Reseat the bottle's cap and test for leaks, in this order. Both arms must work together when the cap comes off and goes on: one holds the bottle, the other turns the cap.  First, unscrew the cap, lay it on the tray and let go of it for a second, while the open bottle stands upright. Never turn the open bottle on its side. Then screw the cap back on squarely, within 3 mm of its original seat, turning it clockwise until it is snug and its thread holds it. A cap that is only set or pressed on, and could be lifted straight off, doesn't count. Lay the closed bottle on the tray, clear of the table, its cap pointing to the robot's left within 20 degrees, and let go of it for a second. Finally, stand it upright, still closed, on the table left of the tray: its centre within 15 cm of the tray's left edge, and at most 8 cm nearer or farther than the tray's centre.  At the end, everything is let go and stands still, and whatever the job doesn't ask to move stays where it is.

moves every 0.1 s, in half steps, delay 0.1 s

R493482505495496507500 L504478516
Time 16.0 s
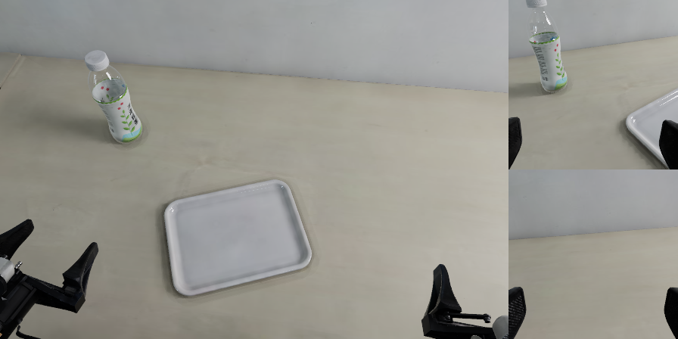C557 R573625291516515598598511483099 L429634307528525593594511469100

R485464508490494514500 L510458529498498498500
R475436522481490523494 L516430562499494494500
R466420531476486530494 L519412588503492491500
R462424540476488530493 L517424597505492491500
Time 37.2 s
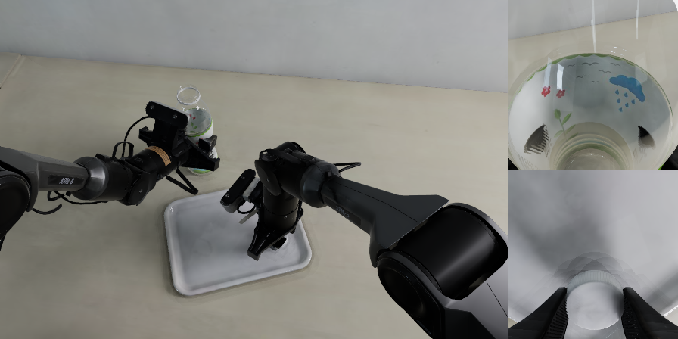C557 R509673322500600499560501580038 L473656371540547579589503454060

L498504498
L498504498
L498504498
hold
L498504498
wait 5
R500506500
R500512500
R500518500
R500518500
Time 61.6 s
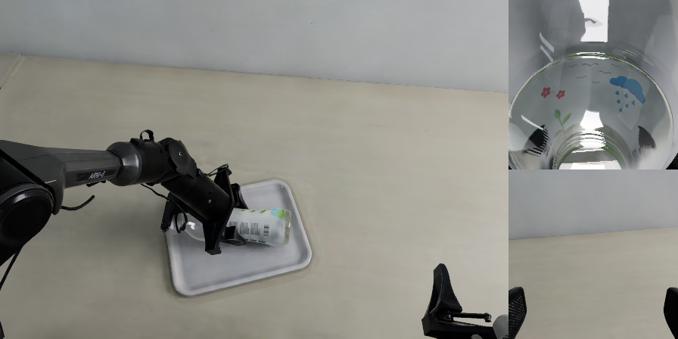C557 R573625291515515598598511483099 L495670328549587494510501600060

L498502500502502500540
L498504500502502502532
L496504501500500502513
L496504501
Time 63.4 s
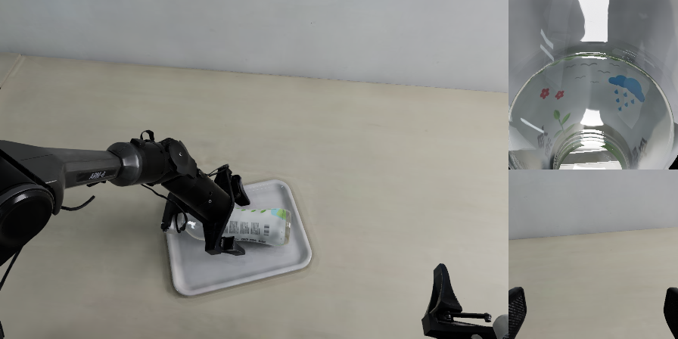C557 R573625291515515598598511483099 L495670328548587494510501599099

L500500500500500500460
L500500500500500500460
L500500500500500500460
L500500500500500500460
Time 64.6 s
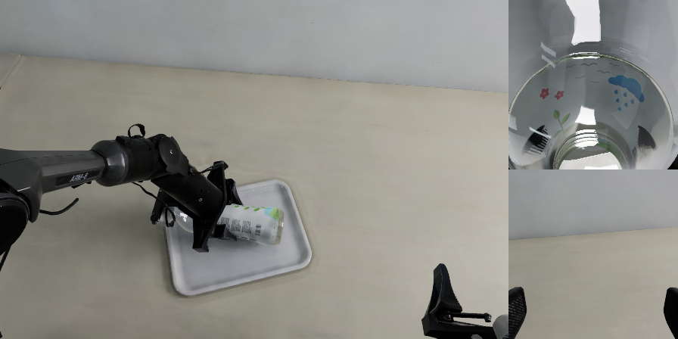C557 R573625291515515598598511483099 L490663329546589501523487597060

L458442533545526503490
L456446533545524505490
L457450535546524507490
L457452535548524507490
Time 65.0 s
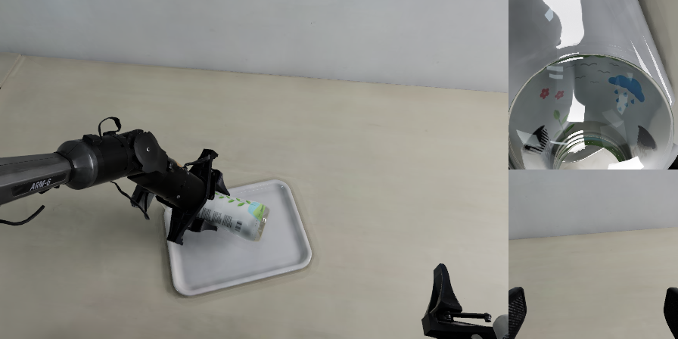C557 R573625291515515598598511483099 L483657331543589513538469587060

L455454535548524509490
L455454535546524511490
L455454535546522511490
L455454535547522513490
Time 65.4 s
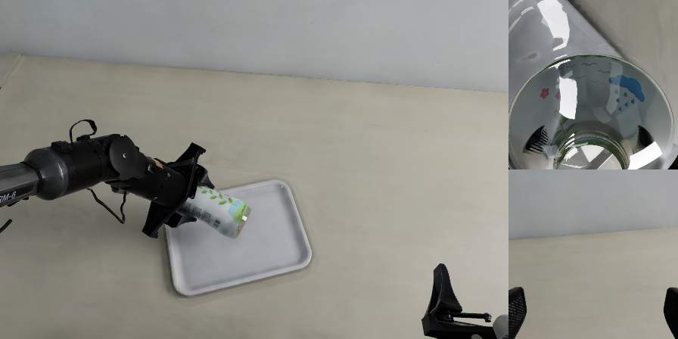C557 R573625291515515598598511483099 L475653333540588526553455572060

L454456533547522513490
L454458533547522515490
L456460531547520517490
L456460531547520519490
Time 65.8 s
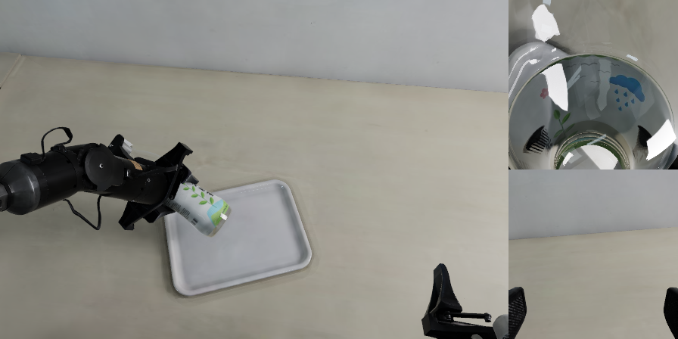C557 R573625291515515598598511483099 L468650335537585537565448555060

L456460531545520519490
L454458533546520521490
L456460531546520521490
L456460531546520523490
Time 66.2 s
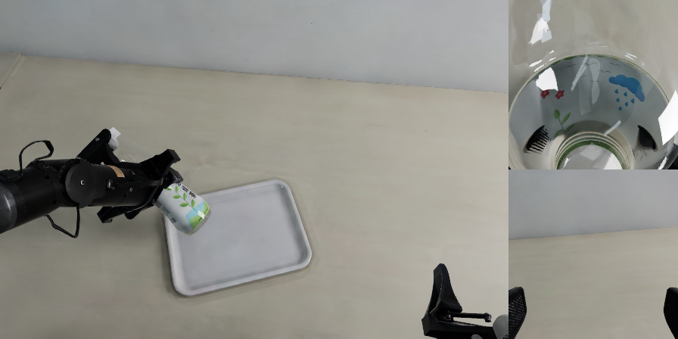C557 R573625291515515598598511483099 L461649336532581548578448536060

L458462529546518523490
L458462529546518523490
L460462526546518525490
L461462526544518526490
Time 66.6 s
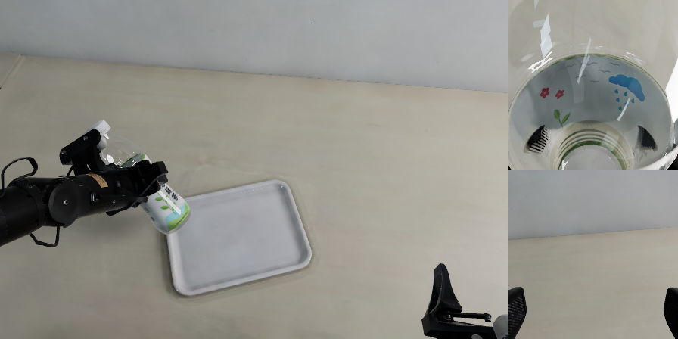C557 R573625291515515598598511483099 L453648337528575559588455516060

L463464524545518528490
L463466524545518528490
L467468519545520530490
L468470519545520530490
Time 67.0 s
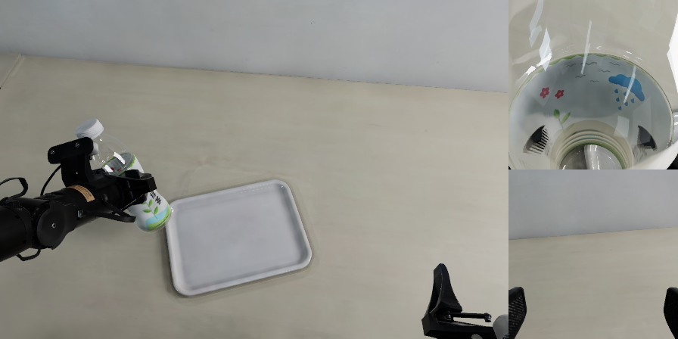C557 R573625291515515598598511483099 L446648338524568569595469498060

L474474514545520530490
L476476512545520528490
L480486503547522527490
L485496494544522526490
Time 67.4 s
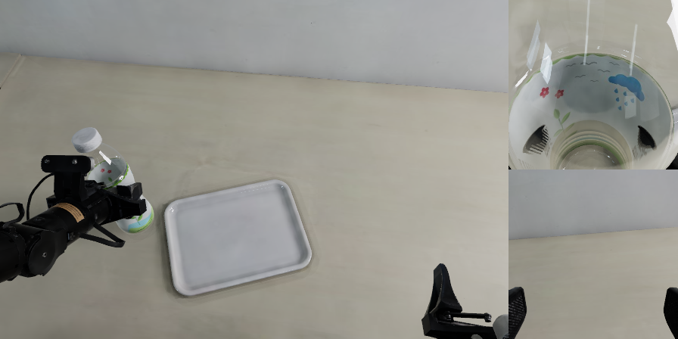C557 R573625291515515598598511483099 L440651336522558578597490480060

L494492501535516517490
L500492500526512508490
L504490501520508501490
L506494499518506499490
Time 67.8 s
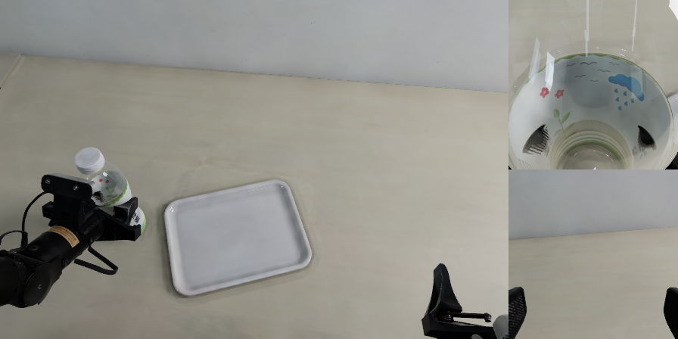C557 R573625291515515598598511483099 L439655333525552581595501470060

L504494501516506498490
L505490503516504498490
L505490503512504498490
L503496506510502498490
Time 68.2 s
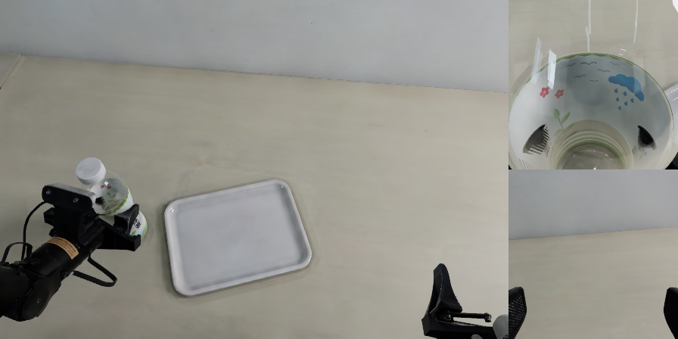C557 R573625291515515598598511483099 L440656331527548583595502468060

L501504508506500499490
L501508508
L501510504
L498510502
